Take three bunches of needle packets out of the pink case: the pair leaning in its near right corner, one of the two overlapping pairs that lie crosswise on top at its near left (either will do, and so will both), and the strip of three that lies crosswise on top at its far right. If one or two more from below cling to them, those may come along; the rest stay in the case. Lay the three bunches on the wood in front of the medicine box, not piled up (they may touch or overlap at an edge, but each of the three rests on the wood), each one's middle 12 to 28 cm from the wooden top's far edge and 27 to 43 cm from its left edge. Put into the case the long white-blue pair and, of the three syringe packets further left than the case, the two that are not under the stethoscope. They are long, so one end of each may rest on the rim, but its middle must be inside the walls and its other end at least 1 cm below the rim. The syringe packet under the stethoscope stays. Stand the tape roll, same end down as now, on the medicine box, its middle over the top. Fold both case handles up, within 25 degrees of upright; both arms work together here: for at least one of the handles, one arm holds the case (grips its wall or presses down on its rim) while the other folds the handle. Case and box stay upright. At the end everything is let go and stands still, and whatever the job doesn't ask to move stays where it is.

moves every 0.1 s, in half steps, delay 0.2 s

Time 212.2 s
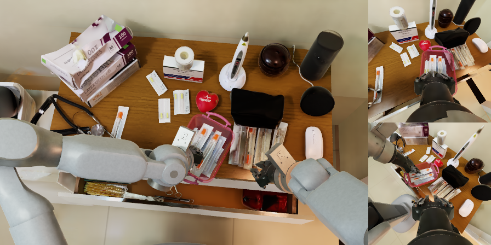C571 R547796316474591531576499565019e582650247 L508816335525589538589495454012e408707308

L500500500500500502515
L500498500500500500512
hold
hold
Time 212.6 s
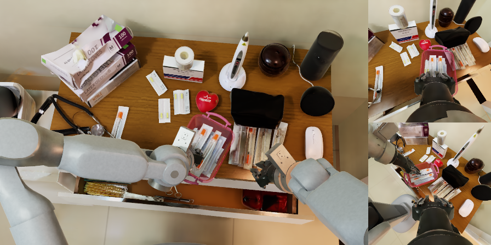C571 R547796316474591531576499565019e582650247 L508817335524589538589495455023e408707309

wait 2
L497458508
L493416515500502498500
L489434533501502494500
L485480533499504494500e456516482
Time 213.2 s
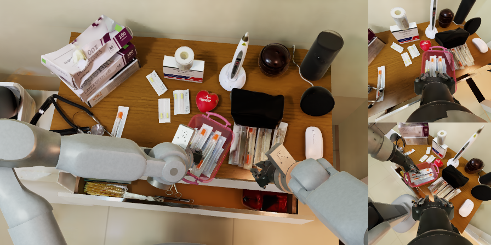C571 R547796316474591531576499565019e582650247 L507811336524589537589495455025e406706307

L480502530498502496500e463526489
L486500523
L490498519500500496500
L491498517
